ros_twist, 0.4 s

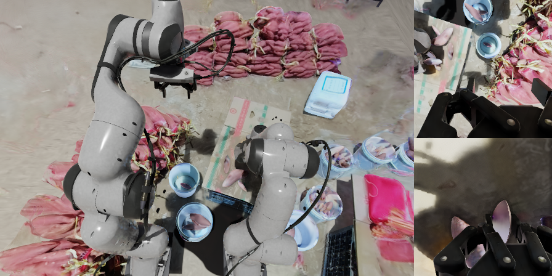R 494 -305 339, -5 -7 -100, -87 49 1, 36. L 473 99 918, -8 0 -100, 0 100 0, 89. Camera -106 -26 1547, 54 0 -84, 4 -100 2

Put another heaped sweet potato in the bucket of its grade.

right_twist: {linear: {x: -0.001, y: 0.001, z: 0.149}, angular: {x: 0.00, y: 0.00, z: 0.00}}
right_gripper: {position: 0.000}
left_twist: {linear: {x: 0.000, y: 0.000, z: 0.000}, angular: {x: 0.00, y: 0.00, z: 0.00}}
left_gripper: {position: 0.089}
